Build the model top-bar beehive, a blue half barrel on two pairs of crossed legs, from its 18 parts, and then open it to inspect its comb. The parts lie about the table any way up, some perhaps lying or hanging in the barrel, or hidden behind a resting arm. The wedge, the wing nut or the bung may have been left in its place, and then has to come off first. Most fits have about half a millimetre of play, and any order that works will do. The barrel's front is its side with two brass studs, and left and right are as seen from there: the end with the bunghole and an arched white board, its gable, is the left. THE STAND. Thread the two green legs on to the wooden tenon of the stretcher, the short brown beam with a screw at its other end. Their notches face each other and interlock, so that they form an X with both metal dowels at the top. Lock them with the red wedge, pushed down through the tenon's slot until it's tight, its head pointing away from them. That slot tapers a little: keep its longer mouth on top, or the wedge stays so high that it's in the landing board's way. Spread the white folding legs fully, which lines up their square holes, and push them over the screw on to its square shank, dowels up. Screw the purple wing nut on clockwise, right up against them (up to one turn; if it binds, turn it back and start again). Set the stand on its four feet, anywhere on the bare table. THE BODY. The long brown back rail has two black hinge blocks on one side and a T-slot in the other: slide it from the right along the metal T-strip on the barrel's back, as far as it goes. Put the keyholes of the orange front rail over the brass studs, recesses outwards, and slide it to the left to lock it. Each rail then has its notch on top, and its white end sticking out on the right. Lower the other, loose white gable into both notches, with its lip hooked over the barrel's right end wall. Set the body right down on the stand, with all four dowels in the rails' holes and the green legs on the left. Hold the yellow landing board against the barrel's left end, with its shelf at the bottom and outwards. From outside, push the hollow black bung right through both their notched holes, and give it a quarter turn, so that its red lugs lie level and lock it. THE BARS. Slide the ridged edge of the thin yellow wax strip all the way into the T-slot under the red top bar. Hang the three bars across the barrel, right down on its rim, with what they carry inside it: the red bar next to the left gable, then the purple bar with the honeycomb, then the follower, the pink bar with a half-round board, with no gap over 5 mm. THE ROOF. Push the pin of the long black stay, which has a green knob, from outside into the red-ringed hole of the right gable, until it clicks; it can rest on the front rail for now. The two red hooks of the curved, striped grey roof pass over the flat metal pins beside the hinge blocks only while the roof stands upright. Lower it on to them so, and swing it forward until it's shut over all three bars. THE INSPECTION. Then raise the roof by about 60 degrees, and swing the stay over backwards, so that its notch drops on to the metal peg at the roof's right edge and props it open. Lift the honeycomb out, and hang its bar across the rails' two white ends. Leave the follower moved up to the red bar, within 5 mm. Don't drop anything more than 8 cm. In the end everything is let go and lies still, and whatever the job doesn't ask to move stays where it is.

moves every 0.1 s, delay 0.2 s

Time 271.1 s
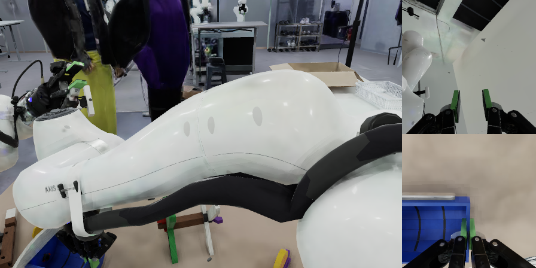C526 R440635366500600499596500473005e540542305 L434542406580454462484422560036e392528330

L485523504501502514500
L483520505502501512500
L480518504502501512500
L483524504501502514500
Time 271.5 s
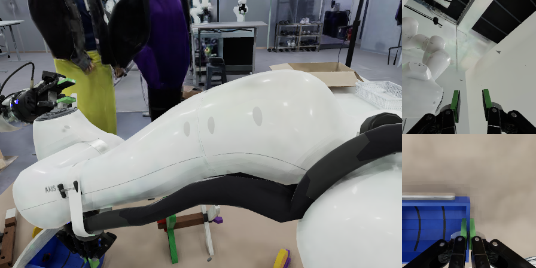C526 R440635366500600499596500473005e540542305 L426550408586470460499419559036e389531333

L483520505502501512500
L481518504502501511500
L481524505501502514500
L482520505501501512500
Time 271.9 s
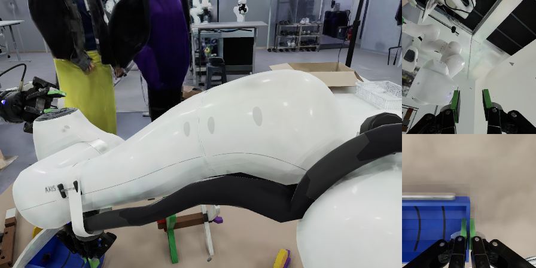C526 R440635366500600499596500473005e540542305 L420558410589485458514419558036e386534336

L481519505502501511500
L480524504502502514500
L482520504502502512500
L480519505501502511500
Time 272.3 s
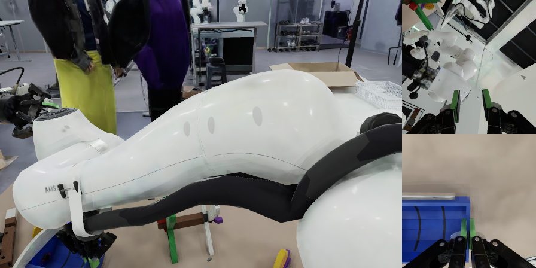C526 R440635366500600499596500473005e540542305 L412568412590504456531423556036e384538339

L479524505501501514500
L481520505502501512500
L481518504502501511500
L479524505501502514500
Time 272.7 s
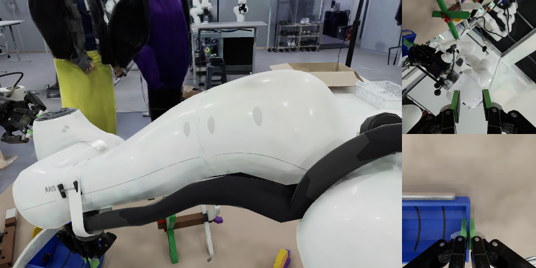C526 R440635366500600499596500473005e540542305 L404576414587520455545429554036e382543342

L481521505502502512500
L481519504502502511500
L478524504501501514500
L481521504502501512500
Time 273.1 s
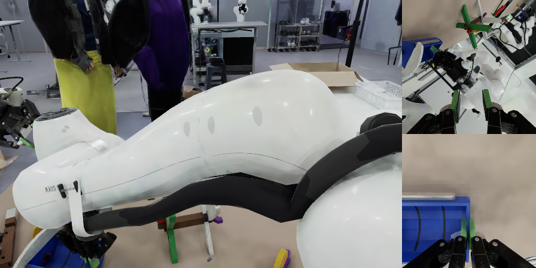C526 R440635366500600499596500473005e540542305 L397584416581535453557437552036e380546344

L482520504502501511505
L478525504501501514505
L481521503501502511500
L483520504502502511500
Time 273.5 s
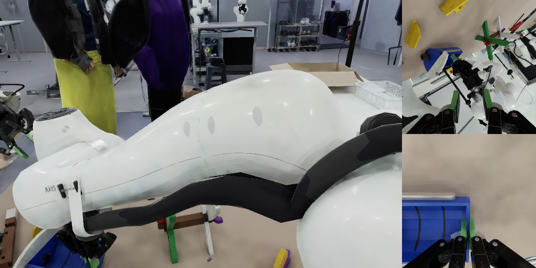C526 R440635366500600499596500473005e540542305 L388594418572551453569449550041e380549346

L478525505502501514500
L481520503502501512500
L484521502501502511500
L479527503502502514500
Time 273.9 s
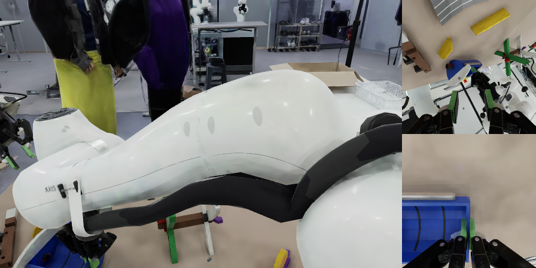C526 R440635366500600499596500473005e540542305 L382603419561563453578460548041e381551347

L483522502502502512500
L484521501501501511500
L480525501501501514500
L483523501502501511500
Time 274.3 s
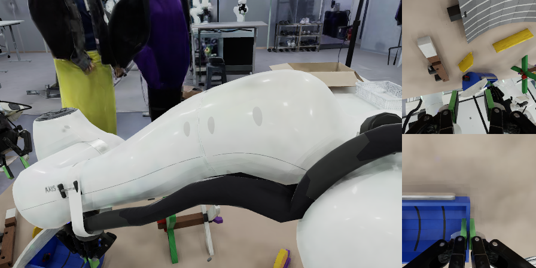C526 R440635366500600499596500473005e540542305 L375612421548574452585474546041e385551348

L488522499502501510500
L484520499501501511500
L485521499501501511500
L493513500501501506500
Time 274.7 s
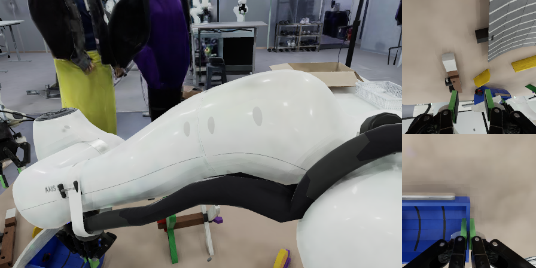C526 R440635366500600499596500473005e540542305 L368622421534582453589489544041e390551348

L494511498501500504500
L493510496501500504500
L495512496501501504500
L498510497500501503500
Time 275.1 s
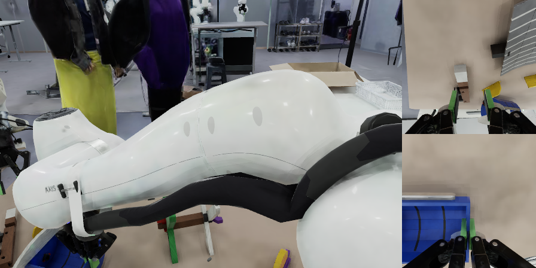C526 R440635366500600499596500473005e540542305 L366627421527585454590496544041e394550348

L496507498500500503500
L495506498501500503500
L496507498
L498507497500501502500
